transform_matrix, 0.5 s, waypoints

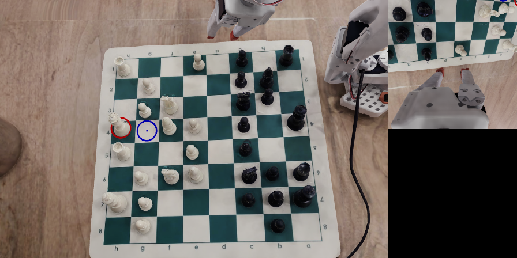R 194 -62 90, 30 -12 -95, 95 3 30, 25. Camera 201 262 558, 8 -35 -93, -100 3 -10
matrix: 0.007 0.953 0.302 0.194 0.993 0.030 -0.118 -0.062 -0.122 0.300 -0.946 0.090; gripper: 0.025

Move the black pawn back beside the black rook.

matrix: 0.069 0.998 -0.015 0.167 0.997 -0.069 -0.019 -0.059 -0.020 -0.014 -1.000 0.064; gripper: 0.024
